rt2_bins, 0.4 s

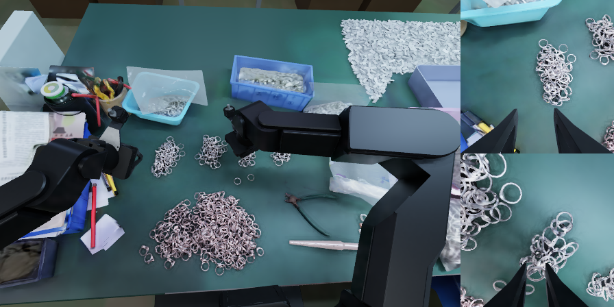R 549 -52 36, 1 0 -100, 43 -90 1, 19. L 524 237 105, 47 -22 -85, -42 -91 0, 37. Base. Camera 264 46 583, 46 -9 -88, -9 -99 6

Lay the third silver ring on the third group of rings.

0 130 125 121 128 128 128 255 128 128 128 128 128 128 157 128 128 128
